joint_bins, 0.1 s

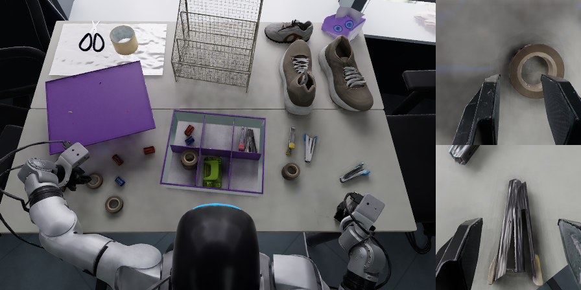R joints 18 -38 -48 -27 82 65 -38, 173 -380 34, 56 -39 -73, -59 -81 -1, 56. L joints -54 80 -61 56 -41 7 -71, 264 382 36, 26 -26 -93, -64 -77 3, 28. Camera -2 7 851, 41 -1 -91, 1 -100 1

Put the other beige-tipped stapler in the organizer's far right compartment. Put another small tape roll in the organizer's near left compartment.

129 130 133 131 119 122 134 181 129 122 128 136 128 124 128 85
